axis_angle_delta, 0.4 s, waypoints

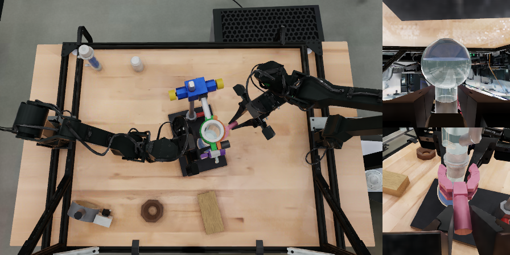R 18 -126 168, -43 75 -50, 85 52 4, 14. L -26 -50 134, 24 -91 -34, 97 24 3, 28. Camera -160 -3 949, 21 1 -98, 0 -100 -1

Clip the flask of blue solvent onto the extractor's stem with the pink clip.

right position: -0.4 0.7 0.1; rotation: 0.80 0.48 -0.36 0.1; gripper: 0.0
left position: 0.0 0.0 0.3; rotation: -0.73 -0.66 -0.18 0.4; gripper: 0.0
